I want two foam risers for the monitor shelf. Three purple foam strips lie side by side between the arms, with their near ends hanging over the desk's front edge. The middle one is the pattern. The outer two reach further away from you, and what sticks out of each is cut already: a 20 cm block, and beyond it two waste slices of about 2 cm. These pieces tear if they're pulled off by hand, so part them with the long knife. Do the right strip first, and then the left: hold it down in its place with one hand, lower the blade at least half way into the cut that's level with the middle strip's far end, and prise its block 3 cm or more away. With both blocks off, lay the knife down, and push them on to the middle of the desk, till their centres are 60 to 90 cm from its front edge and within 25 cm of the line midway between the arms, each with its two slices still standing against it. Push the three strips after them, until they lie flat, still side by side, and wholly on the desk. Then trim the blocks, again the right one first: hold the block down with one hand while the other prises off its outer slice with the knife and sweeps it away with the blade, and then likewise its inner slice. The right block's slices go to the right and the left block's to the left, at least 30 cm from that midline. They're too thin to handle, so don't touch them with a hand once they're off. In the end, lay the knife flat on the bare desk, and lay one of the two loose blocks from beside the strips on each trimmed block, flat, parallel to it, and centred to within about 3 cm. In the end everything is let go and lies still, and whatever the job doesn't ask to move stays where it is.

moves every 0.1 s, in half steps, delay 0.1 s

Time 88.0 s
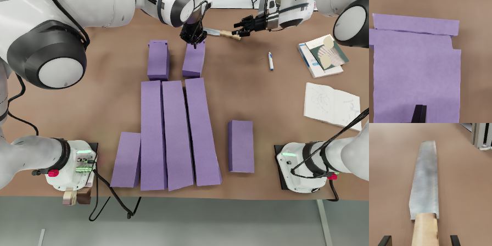C574 R577663446416548526529501596058e626560333 L519651401520597511597482486000e431551307

L495502504
L495502504
L497500502
hold
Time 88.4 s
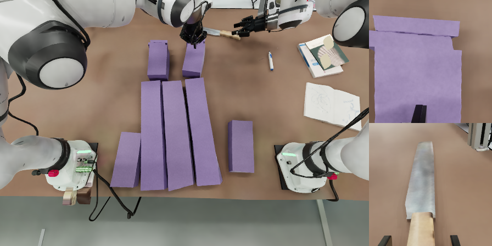C574 R577663446416547526530500595058e627560333 L519651401519597512597483485000e431551307

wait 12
R499514496 L503508498499502493500
R498528494 L506514498499506486500
R498540494 L508524497499508483500
R498548494 L509534493497512480500
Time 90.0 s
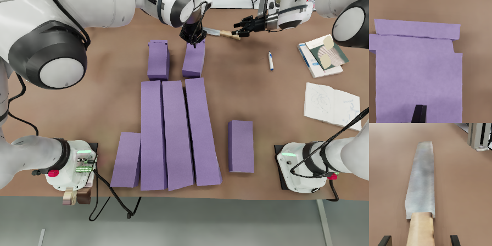C574 R577665446416547526530500595058e626561333 L519652402520597513597482483000e431551308

R499544498 L507538489495510481500
R498536504 L507536489495506484500
R497526510 L505530491496504488500
R497522512 L508522491497502490500
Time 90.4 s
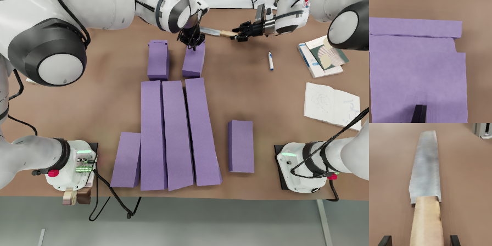C574 R577671444416548525530501596058e626564334 L518657402524596512596478481000e430552309

R497514515 L510518490497502490500
R498510514 L511516489497502490500
R498506514 L510520490497502490500
R497504512 L510524490497502490500
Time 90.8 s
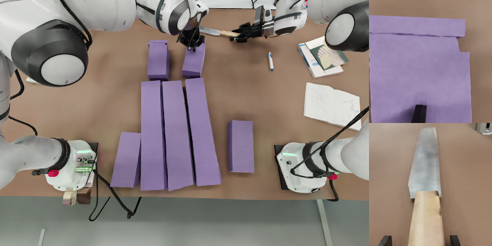C574 R577672444416548525529501596058e626565334 L519658402524596512596478481000e430553309

R497502512501502502460 L510524490495502491500
R497502512501502502460 L509522488495502491500
R499504511501502502460 L509522488495502491500
R498504507501502502460 L509522488495502491500
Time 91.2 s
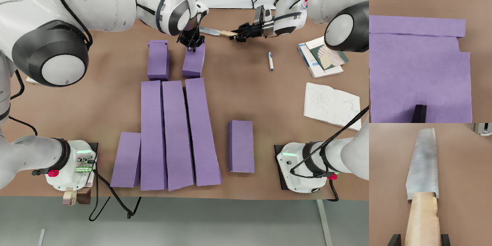C574 R577672445416548526530500595035e626565334 L519658402524596512596478481000e430553309

R500504503501500502465 L509522488495502491500
R500504500500500500465 L509522488495502491500
R502504499500500500465 L507520489497502492500
R502504499 L507520489497502492500
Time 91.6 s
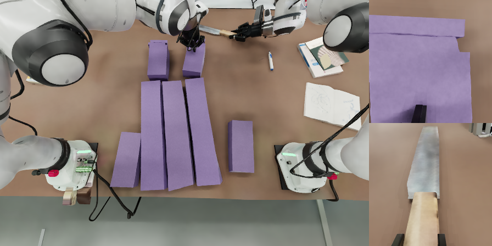C574 R576672446416547527530500595035e626566335 L519658402525596512595477481000e430553310

R502504499 L507520489497502492500
R502504499 L506520488498502494500
R502504499 L506520488498502494500
R502504499 L506520488498502494500
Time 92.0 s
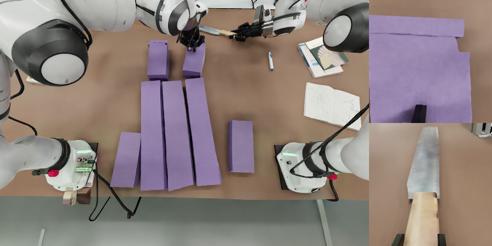C574 R576672446416547527531500595035e626566334 L519659403526596512595476481000e430553310

R502504499 L506520488498502494500
R502488499 L506520488496502495500
R502474499 L506520488496502495500
R502452499 L506520488496502495500
R502428499 L506520488496502495500
R500414497 L506520488496502495500
R501404494 L506520488496502495500
R501418489 L506520488496502495500
R504438482 L506520488496502495500
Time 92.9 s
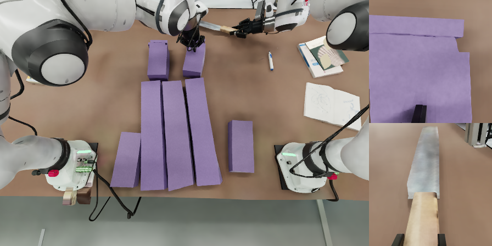C574 R576665449416546529531498595035e626564334 L519659403526596512595476481000e430553310

R505458474493498498490 L506520488496502495500
R505468471493498498490 L506520488496502495500
R505470471493498498490 L506520488496502495500
R505468474493498498490 L506520488496502495500
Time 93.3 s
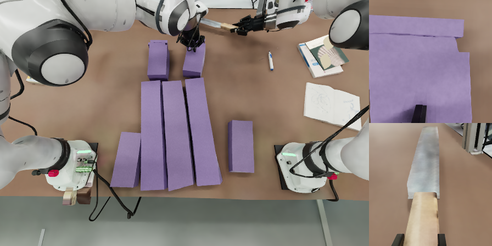C574 R576664449416546529531498595035e626562333 L519659403526596512595476481000e430553310

R503466475493498498490 L506520488496502495500
R503470478496498498490 L506520488496502495500
R501478482 L506520488496502495500
R499490486 L506520488496502495500
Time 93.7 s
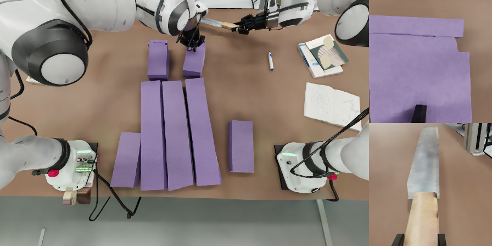C574 R577659447416547528531499595035e626558332 L519659403526596512595476481000e430553310

R498500491 L506520488496502495500
R499508498 L506520488496502495500
R500508503 L506520488496502495500
R499506506 L506520488496502495500
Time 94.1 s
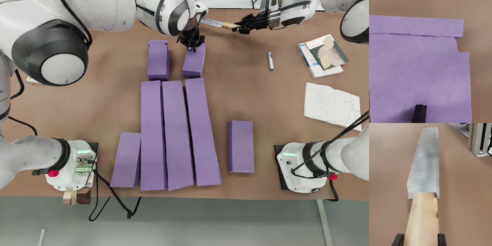C574 R577659445416547527531500595035e626556331 L519659403526596512595476481000e430553310

R501504507 L506520488496502495500
R499504508 L506520488496502495500
R499504508 L506520488496502495500
R499504508 L506520488496502495500
R499504508 L506520488496502495500
R499504508 L506520488496502495500
R499504508 L506520488496502495500
R499504508 L506520488496502495500
R499502506 L506520488496502495500
R501500504 L506520488496502495500
